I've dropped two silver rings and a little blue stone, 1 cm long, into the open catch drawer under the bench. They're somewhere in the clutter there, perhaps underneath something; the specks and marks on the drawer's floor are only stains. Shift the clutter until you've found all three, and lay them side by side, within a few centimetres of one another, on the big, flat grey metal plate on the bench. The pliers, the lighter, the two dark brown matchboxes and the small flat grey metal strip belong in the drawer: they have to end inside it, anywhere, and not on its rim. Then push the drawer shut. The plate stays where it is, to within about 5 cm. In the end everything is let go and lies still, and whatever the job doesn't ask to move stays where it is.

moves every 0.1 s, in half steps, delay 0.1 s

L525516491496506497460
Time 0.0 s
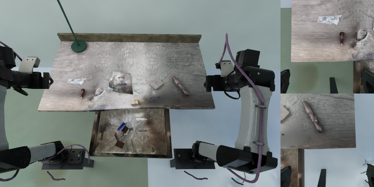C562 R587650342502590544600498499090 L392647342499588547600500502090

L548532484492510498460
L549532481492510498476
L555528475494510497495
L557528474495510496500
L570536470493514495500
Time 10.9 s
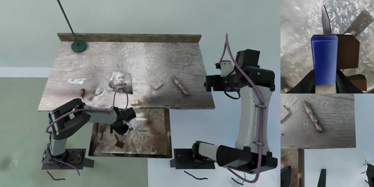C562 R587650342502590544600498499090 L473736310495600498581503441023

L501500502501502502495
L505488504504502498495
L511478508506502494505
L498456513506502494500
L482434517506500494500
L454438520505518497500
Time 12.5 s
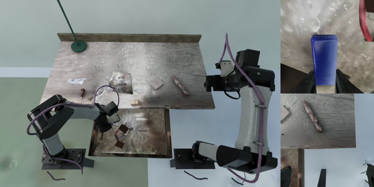C562 R587650342502590544600498499090 L450736313493600498552502415023

L503522514505532497500
L504516516505524497500
L506514515505518497500
L505516513505514497500
L501516511504512498500
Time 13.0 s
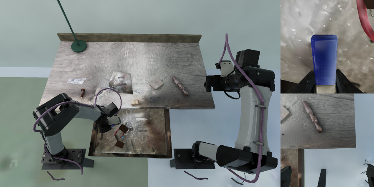C562 R587650342502590544600498499090 L450741314494600500539502408023

L500516509504512498500
L503514510504510498500
L503508510504508500500
L503502510504506500500
L503498510504506498500
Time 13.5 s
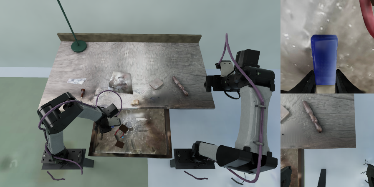C562 R587650342502590544600498499090 L450744314494600500536502407023

L502498508
L501498506
L501496506
L501496506
L501496506
L501496506
L501496506
L501496506
L501496506
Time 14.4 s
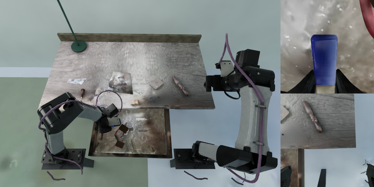C562 R587650342502590544600498499090 L450744314495600501535502406023

L501496506
L501496506
L503496505
L503496505
L502496504
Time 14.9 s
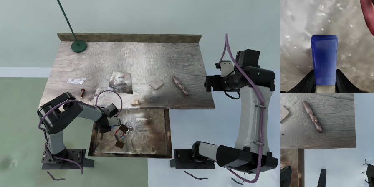C562 R587650342502590544600498499090 L450744315495600501533502406023

L502496504
L502496504
L504496503
L504496503
L504496503
L504496503
L504496503
L504496503
L504496503502498499514
L504496503502498499514
L504498503502498499509
L504498503
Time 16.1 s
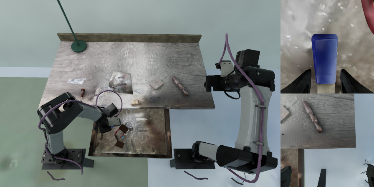C562 R587650342502590544600498499090 L450744315495600501533503406036

L504498503
L504496503
L507490505503500496500
L512484510504500495500
L512454510504500495500
L507426505
L513416500500516500526
L517422493497532504526
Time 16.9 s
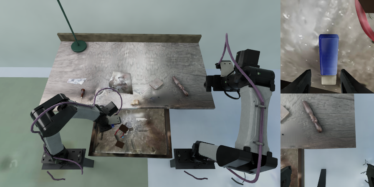C562 R587650342502590544600498499090 L452737317498600504533505406042

L523450483494546510513
L527468474491554514500
L538484473493558513500
L542494477492558511500
L545508478492558511500
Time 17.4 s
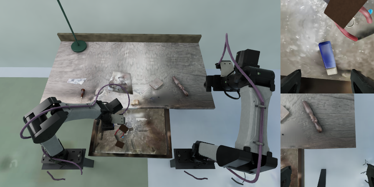C562 R587650342502590544600498499090 L459727316498600506507506400061

L547512477493558513500
L550512480494558510500
L556510482496558509500
L555516484496558509500
L554522482496558509500
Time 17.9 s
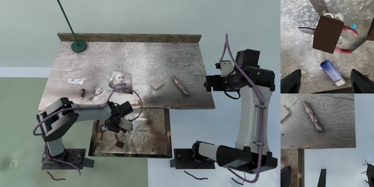C562 R587650342502590544600498499090 L471727314497600506473505404061

L536538483496546509500
L518548486496532509500
L505552488495522507500
L505546493497516504500
L508540494498512501500
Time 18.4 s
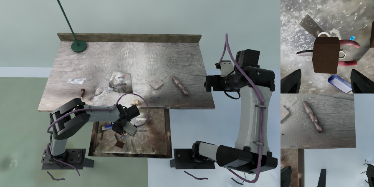C562 R587650342502590544600498499090 L476732313495600506453503412061

L505536493498508501500
L500538491497506504500
L496538488496504505500
L493540488496504505500
L492538486496504505500
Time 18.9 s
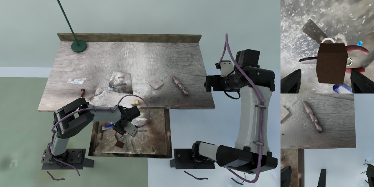C562 R587650342502590544600498499090 L478736314497600507450505413061

L492534486496504505500
L492528486496504505500
L492524486496504505500
L492522486495504507500
L490522485495504507500
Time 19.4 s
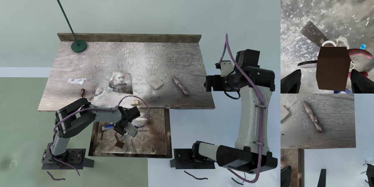C562 R587650342502590544600498499090 L478738314497600508450505413061

L490522485495504507500
L492518486494504506500
L492518486494504506500
L492518486494504506500
L492518486496504505500
L492518486494504506500
L492516486496504505500
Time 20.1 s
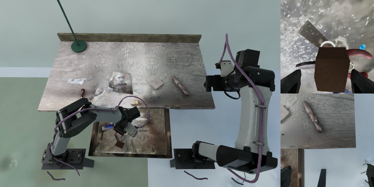C562 R587650342502590544600498499090 L478739314497600507450505413061

L493514488496504505500
L493512488496504505500
L493512488496504505500
L493512488496502505500
L493512488496502505500
L493512488496502505500
L493512488496502505500
L493514488496502505500
L493512488496502505500
L494510489
L495508491
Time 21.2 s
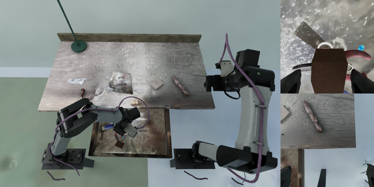C562 R587650342502590544600498499090 L477740313496600507449504414061

L495508491
L495508491
L496508493
L495508491496502502495
L496506493496502502495
L499504494498502501490
L499504494498502501490
L498504492498502501490
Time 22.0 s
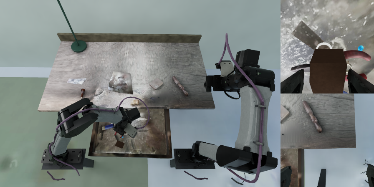C562 R587650342502590544600498499090 L477740313495600506449503414054

L497504495498500501490
L497504495498500501490
L497504495498500501490
L497504495498500501490
L497504495498500501490
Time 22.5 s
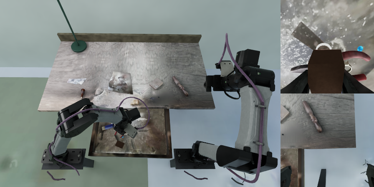C562 R587650342502590544600498499090 L477740313495600506449503414037

L497504495498500501495
L497504495498500501495
L504492498499500498495
L510480502502500495505
L500456496
L489430488
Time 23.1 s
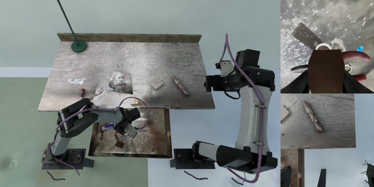C562 R587650342502590544600498499090 L477740313495600506449503414037

L466432475502498495500
L451444467502494495500
L434468458501492497500
L458482472501492497500
L466486475503490494500
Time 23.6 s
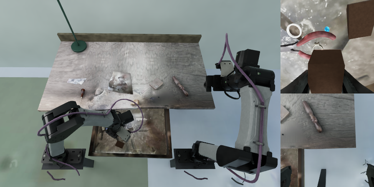C562 R587650342502590544600498499090 L466734305492600505449500414037

L469486476504490491500
L456488469504490491500
L477486483504492491500
L492496493505492488500
L501506497505492488500
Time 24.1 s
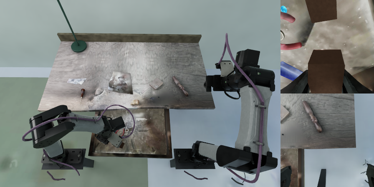C562 R587650342502590544600498499090 L455735298490599503452498413037

L494510494504492491500
L497508495504492491500
L508500502505494488500
L514502506505494488500
L518504508506494490500
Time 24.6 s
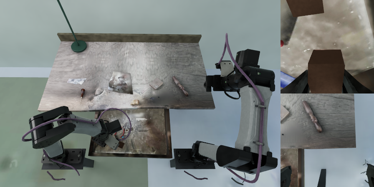C562 R587650342502590544600498499090 L450738295490599503454498411037

L519506510506494490500
L515510508503496494500
L510514506502496495500
L507514505503496496500
L509508504502496495500
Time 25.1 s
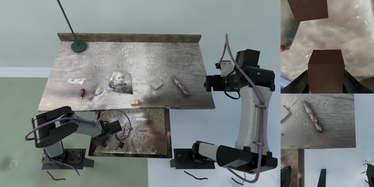C562 R587650342502590544600498499090 L451740295492600504454500411037

L510502506502496495500
L510498506503496496500
L508498507503496496500
L507498505
L507498505
L507498505
L507498505
L506498506
L506498506
L507498505
L507498505
L506498506
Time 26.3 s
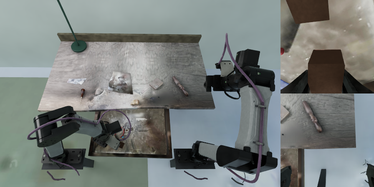C562 R587650342502590544600498499090 L452742295493600504455501411037

L507496505
L507496505
L506496506
L507496505
L507496505
L507496505
L506496506
L506496506
L506496506
L506496506
L506496506
L506496506
L506498506503498496514
L505496504503498496514
L505498504501500497509
L502496504
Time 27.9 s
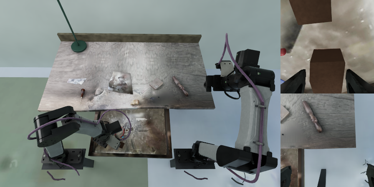C562 R587650342502590544600498499090 L452742295494600505456501410049

L501496502
hold
L506492503503500496500
L512486505503500494500
L513456507503500494500
L514426509503500494500
L536414521503484496495
L560418532500470500495
L569452536497462504490
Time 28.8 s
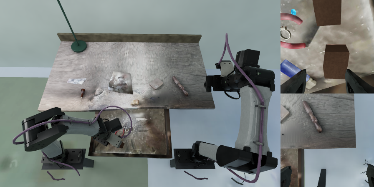C562 R587650342502590544600498499090 L458732298499600507459506409047

L563482532496458509490
L544508524493462513490
L545516526495462512494
L554512530497462506500
L557512531497464504500
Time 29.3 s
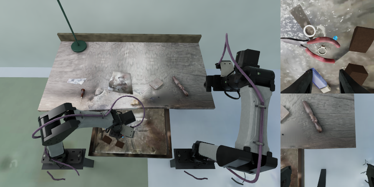C562 R587650342502590544600498499090 L473729306497600506481505402032

L543524525499468503500
L524532515497472504500
L514538509498478505500
L514534509499482503500
L516520509502488499500
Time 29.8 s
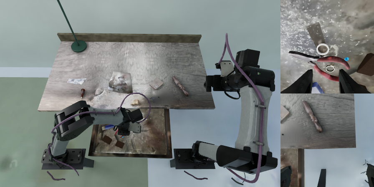C562 R587650342502590544600498499090 L481734309493600504498504400032

L515514510503492496500
L514514509503494496500
L511520508
L507524505
L506524506
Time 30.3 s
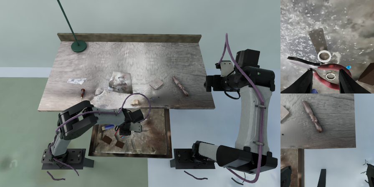C562 R587650342502590544600498499090 L482737310494600504502504400032

L503524505
L503518505
L502514504
L499510503
L498510501
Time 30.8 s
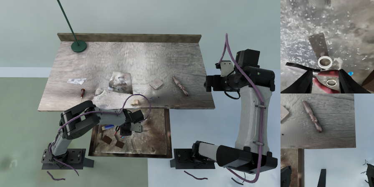C562 R587650342502590544600498499090 L483740310495600505503505400032

L498510501
L498510501
L496510502
L496510502
L496510502
L496510500
L497510499
L496510500
L496510500
L496510500
L496510500
L496510500
L496508500
L498504501
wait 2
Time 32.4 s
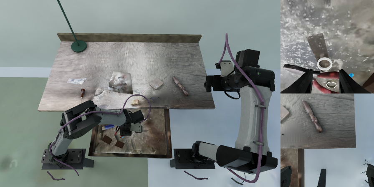C562 R587650342502590544600498499090 L483741310495600505503505400032

hold
L501512506503500501500
L501520511505500502500
L501520511
L504518507
L506514508
L506516506
